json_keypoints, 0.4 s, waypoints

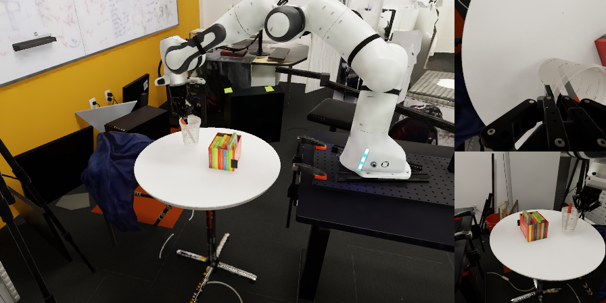R 706 -123 116, -16 9 -98, -85 50 19, 6. Camera 220 999 681, 22 -83 -51, -97 -26 0
{"arm": {"points": [725.6, -134.7, 233.5, 717.5, -130.0, 113.2, 695.1, -116.9, 118.1]}}

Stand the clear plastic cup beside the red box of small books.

{"arm": {"points": [665.3, 23.0, 236.1, 653.7, 30.3, 116.5, 636.7, 40.3, 120.4]}}
